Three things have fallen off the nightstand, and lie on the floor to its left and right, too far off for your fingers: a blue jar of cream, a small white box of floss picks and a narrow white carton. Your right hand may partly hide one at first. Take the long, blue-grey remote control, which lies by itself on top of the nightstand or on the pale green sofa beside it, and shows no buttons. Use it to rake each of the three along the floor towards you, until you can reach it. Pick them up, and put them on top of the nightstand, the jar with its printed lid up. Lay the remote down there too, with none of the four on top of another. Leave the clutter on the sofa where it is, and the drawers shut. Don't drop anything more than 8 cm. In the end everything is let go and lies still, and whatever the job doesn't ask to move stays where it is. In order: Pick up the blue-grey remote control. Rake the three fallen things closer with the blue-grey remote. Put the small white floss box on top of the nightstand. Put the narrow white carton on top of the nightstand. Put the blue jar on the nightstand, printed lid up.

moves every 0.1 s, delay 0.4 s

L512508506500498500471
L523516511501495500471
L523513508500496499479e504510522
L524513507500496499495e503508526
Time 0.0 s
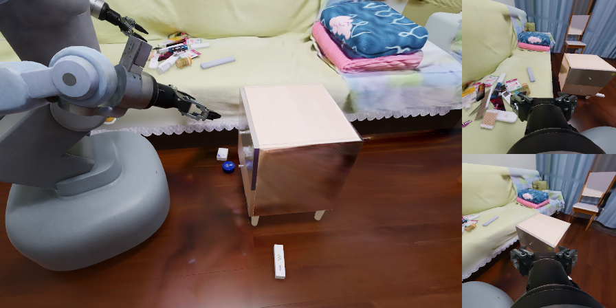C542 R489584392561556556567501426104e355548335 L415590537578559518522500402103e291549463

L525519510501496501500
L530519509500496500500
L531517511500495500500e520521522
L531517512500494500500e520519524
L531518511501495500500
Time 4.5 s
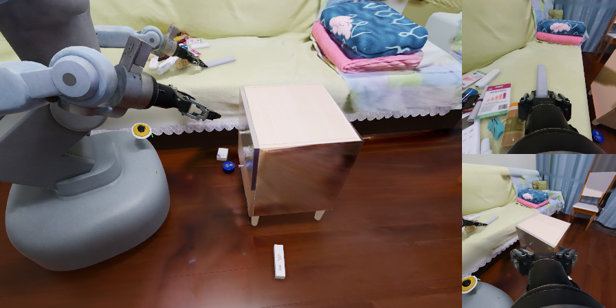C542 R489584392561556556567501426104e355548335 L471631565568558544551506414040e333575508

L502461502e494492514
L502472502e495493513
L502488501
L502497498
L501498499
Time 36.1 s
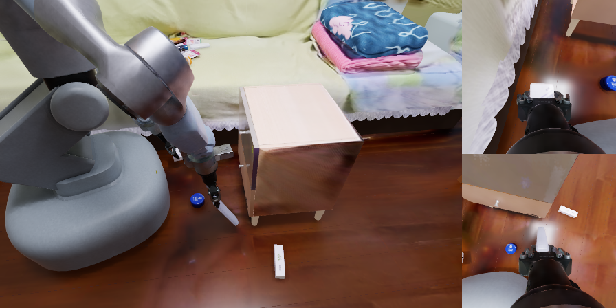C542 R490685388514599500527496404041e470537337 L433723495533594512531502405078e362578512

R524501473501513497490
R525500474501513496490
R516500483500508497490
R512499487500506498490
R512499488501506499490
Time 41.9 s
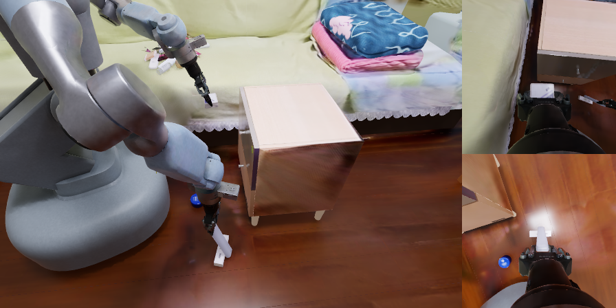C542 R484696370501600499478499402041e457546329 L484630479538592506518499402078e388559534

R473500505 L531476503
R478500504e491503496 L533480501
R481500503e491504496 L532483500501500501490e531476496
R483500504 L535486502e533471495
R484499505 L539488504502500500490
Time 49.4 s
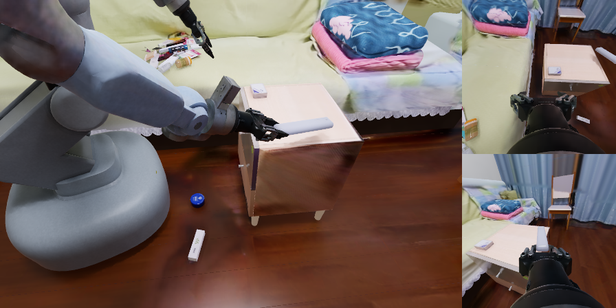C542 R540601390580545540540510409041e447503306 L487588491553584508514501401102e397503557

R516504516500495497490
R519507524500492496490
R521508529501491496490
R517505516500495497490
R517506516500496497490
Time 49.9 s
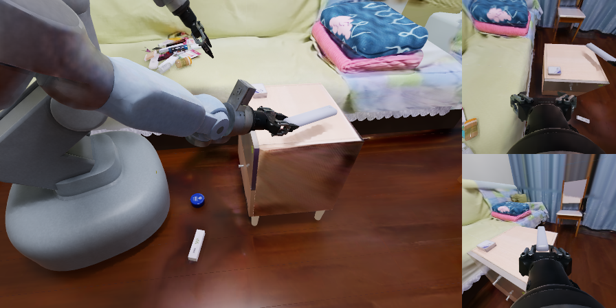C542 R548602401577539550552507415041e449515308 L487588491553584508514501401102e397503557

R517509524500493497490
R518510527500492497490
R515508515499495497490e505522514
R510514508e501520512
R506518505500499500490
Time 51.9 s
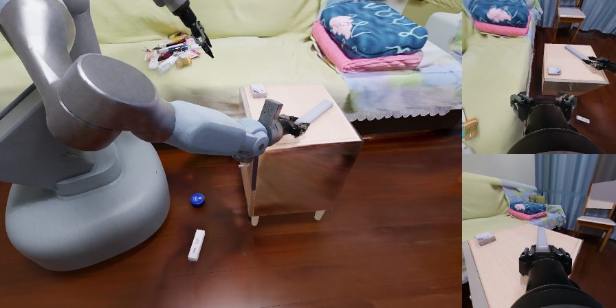C542 R563618423567532568571501430050e456542326 L487588491553584508514501401102e397503557

R498503501
R499502500
hold
hold
hold
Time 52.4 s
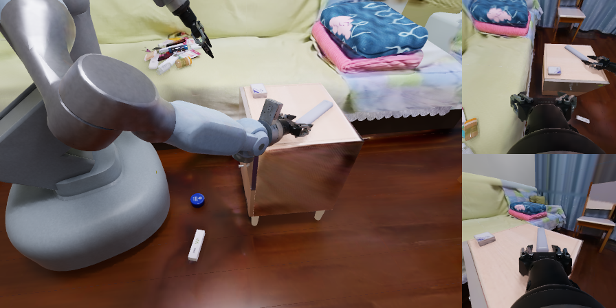C542 R563618424567531568571501430065e456541325 L487588491553584508514501401102e397503557

hold
R489490490
R478479480499499501500
R473480477497498502500
R472485483497497502500
R469490485497496503500
R481494490498498502500
R480496490497498503500
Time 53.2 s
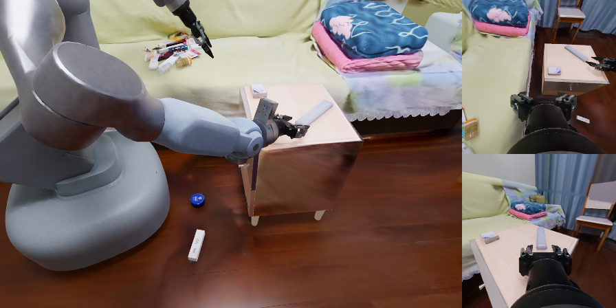C542 R558614417566534567571500430065e454535319 L487588491553584508514501401102e397503557

R472497486496497504500
R469497479495496504500
R479499490497497503500
R480501490497497503500
R473502486496497504500
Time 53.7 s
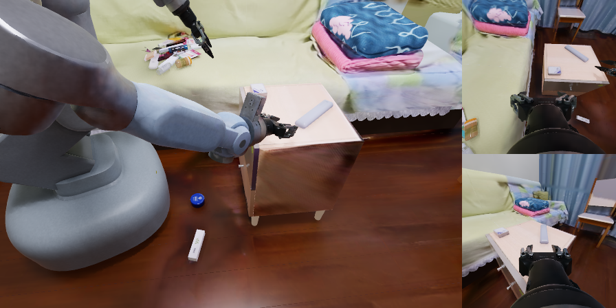C542 R546610409561540568574500433065e450522311 L487588491553584508514501401102e397503557

R469504479494496504500
R479502490497497503500
R481505490497498503500
R474508486495497504500
R469512481493496504500
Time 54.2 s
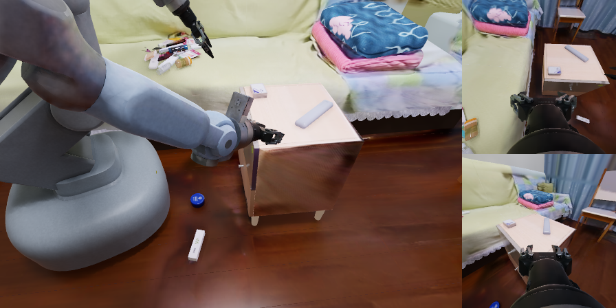C542 R534611400555549567578499437065e447509306 L487588491553584508514501401102e397503557

R481507490496497503500
R482511492497497503500
R478516488495496503500
R473522483493496504500
R484513490496498502500
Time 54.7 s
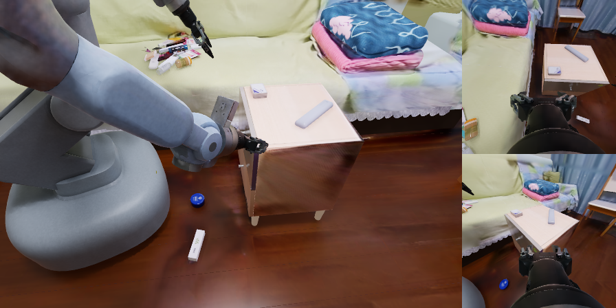C542 R522614393548558566581499442065e446499305 L487588491553584508514501401102e397503557

R486516493497498502500
R484523492495497503500
R480531490494497504500
R488518494497498502500
R490520495496498501500
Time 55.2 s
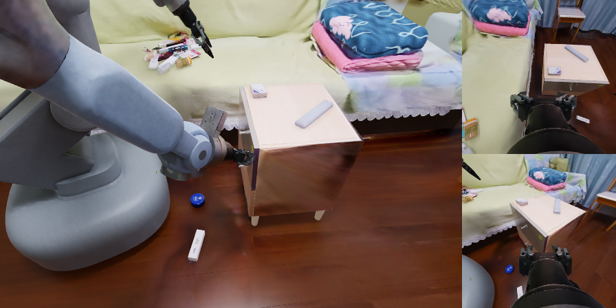C542 R512622387542565563584498446065e445498304 L487588491553584508514501401102e397503557

R489527494495497501500
R484533494495497503500
R491521494496499502500
R492520496496499502500e494516499
R488528495495497502500e493521500
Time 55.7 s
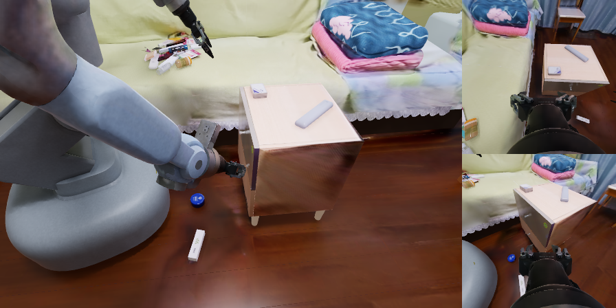C542 R505634384536572560587497451065e446502305 L487588491553584508514501401102e397503557

R484533494495497503500
R493520495497499501500
R493519496497499501500
R489527494495497502500
R484533495494497503500
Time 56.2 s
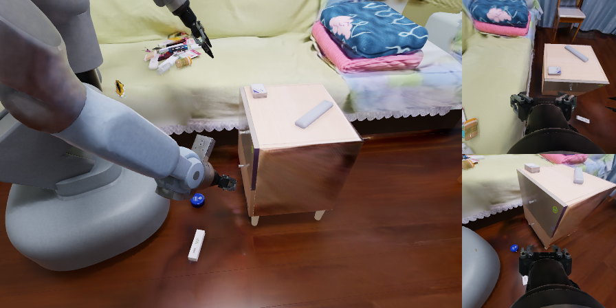C542 R498648382530578555590496456065e444512305 L487588491553584508514501401102e397503557

R493519496497498501500
R493518497497498501500
R491526494495497502500
R485532496495497503500
R493519496496499501500
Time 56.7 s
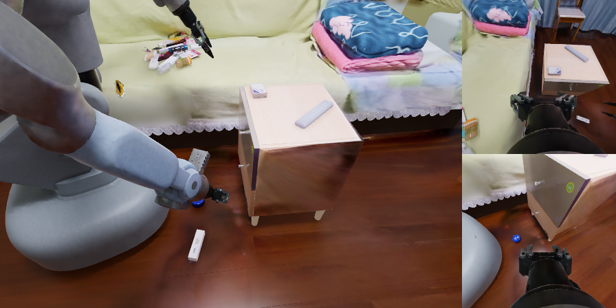C542 R492661379525583550592496460065e443521307 L487588491553584508514501401102e397503557

R493519496496498501500
R490526496495497502500e493521506
R485533495494497503500e492526508
R493519496497499501500
R493519495497499501500
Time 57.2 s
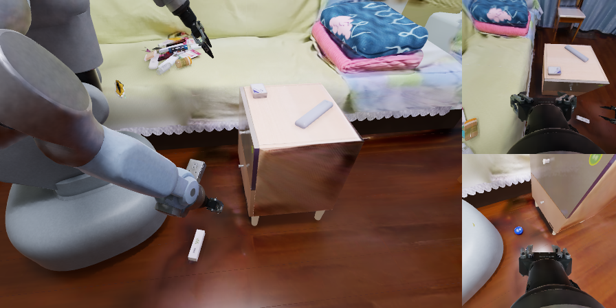C542 R486673376520587544593496465065e442529309 L487588491553584508514501401102e397503557

R488527494495497502500
R483533496494497503500
R493519496496498502500
R494519496496498502500
R492526494495497501500
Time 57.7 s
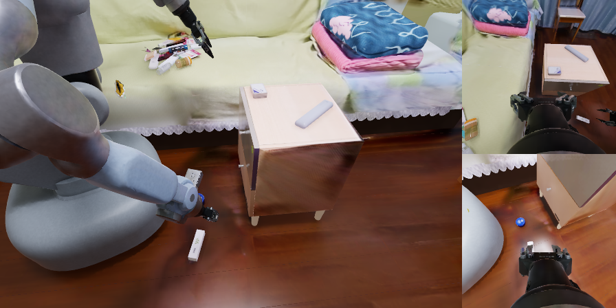C542 R480686374515591538595497470065e440538313 L487588491553584508514501401102e397503557

R485530497495497502500
R491520495496498502500
R496515496497499501500
R496515496496499501500e495513508
R493515498497498501500
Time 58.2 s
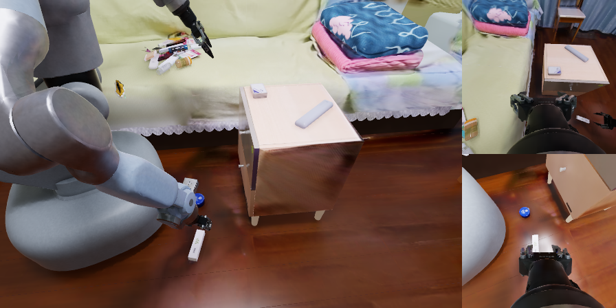C542 R473699372509595530597498475065e439547318 L487588491553584508514501401102e397503557

R496512499498499501500
R498510496
R499507499499500500500
R499506499499499500500
R499505500
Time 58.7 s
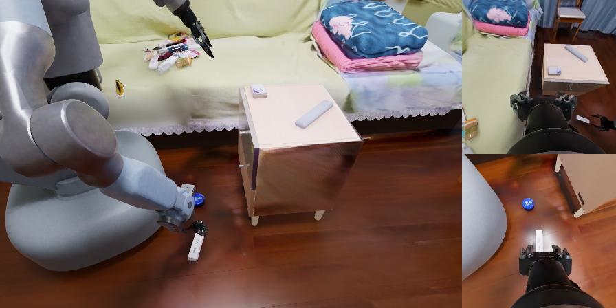C542 R469708371506597525598500479065e438553323 L487588491553584508514501401102e397503557

R499505501499500501500
R499505500
R500505501499499500500
R501503500
R502500502
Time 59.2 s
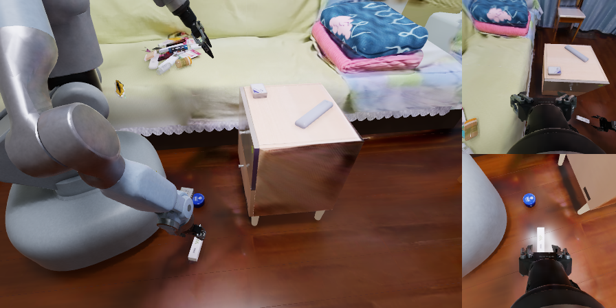C542 R467711370504597523598500480065e437556325 L487588491553584508514501401102e397503557

R503499501
R502499501
R502499501
R502499501
R502499501
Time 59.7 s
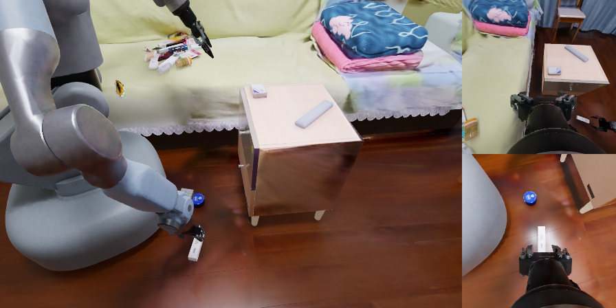C542 R466713370504598522598501480065e437558327 L487588491553584508514501401102e397503557

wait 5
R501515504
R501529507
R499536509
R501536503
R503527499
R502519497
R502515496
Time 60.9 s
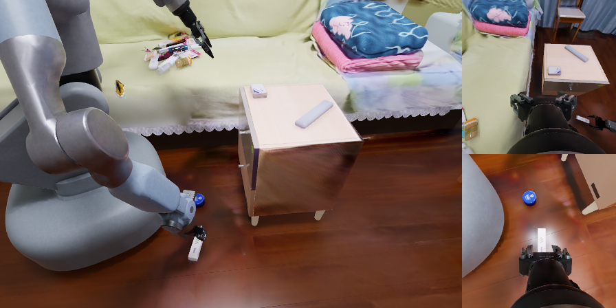C542 R467720373504597523598501481065e437563333 L487588491553584508514501401102e397503557

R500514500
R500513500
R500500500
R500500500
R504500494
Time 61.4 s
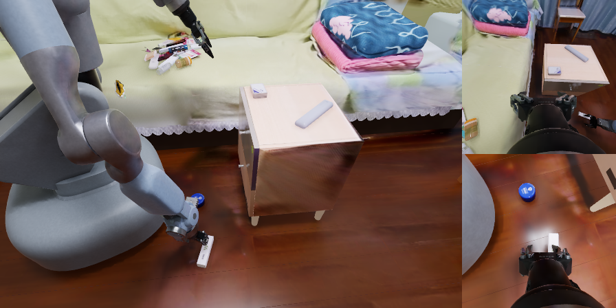C542 R468730375504597522598501481065e436572347 L487588491553584508514501401102e397503557

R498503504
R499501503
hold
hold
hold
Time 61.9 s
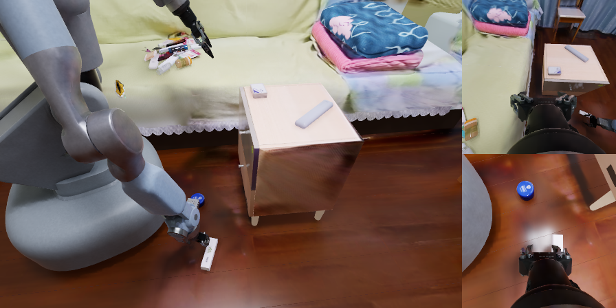C542 R469732374504598522598500480065e437573349 L487588491553584508514501401102e397503557

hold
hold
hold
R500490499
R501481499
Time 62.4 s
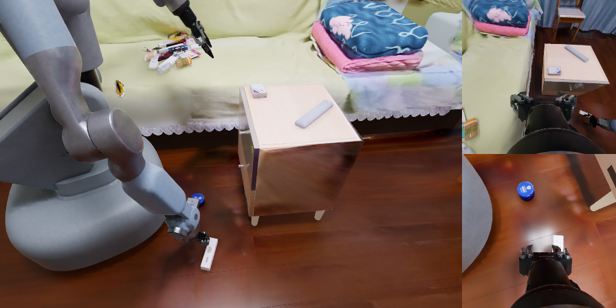C542 R468732374504598522598500480065e437573349 L487588491553584508514501401102e397503557

R511482491498501496500
R519488488495502493500
R523498484493502493500
R527506482492503493500
R519515489494502495500
R509520497
R504519497
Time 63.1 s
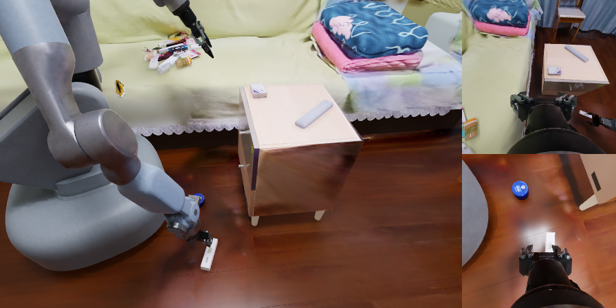C542 R474726370511598516598493479065e437569342 L487588491553584508514501401102e397503557

R505515492
R504508491499501500460
R502502492499501500460
R502500493499500500460
R501500498499500500465
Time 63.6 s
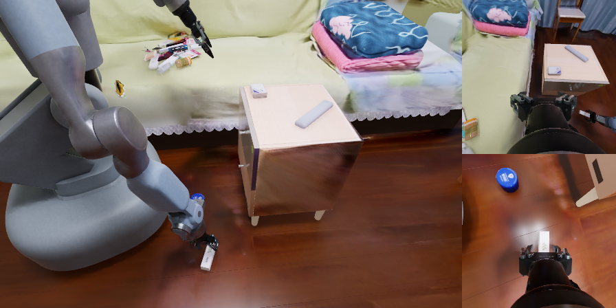C542 R480734368516598511597487478065e437574354 L487588491553584508514501401102e397503557

R501500499499500500465
R501500500500500500466
R500489500
R500479499
R499470502
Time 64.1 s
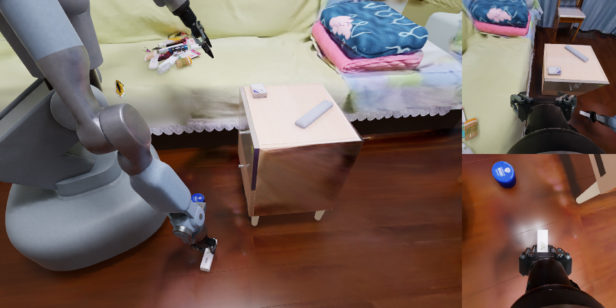C542 R481735366516598509597487478035e438576358 L487588491553584508514501401102e397503557

R497466510
R497479512e495487474
R498493508e494498493
R496500504
hold
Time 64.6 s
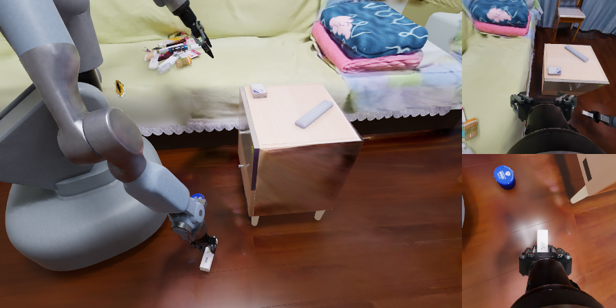C542 R482726364516598508596486478035e438570344 L487588491553584508514501401102e397503557

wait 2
R504483505500498500490
R508465511499496501490
R513451518500495501490
R513446526501494501490
R514444527501493501490
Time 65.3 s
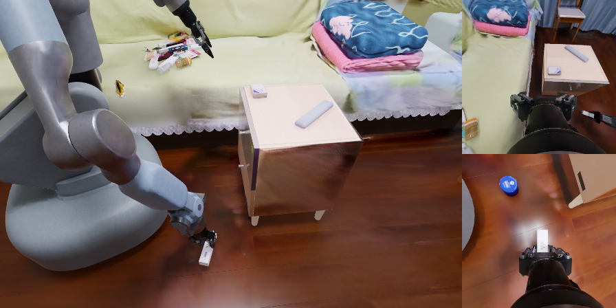C542 R481721366516598509597487478035e438565337 L487588491553584508514501401102e397503557

R514444526501493500490
R513444524500493500490e509473483
R512444523500493501490
R514444524501494501490
R515443522500494501490
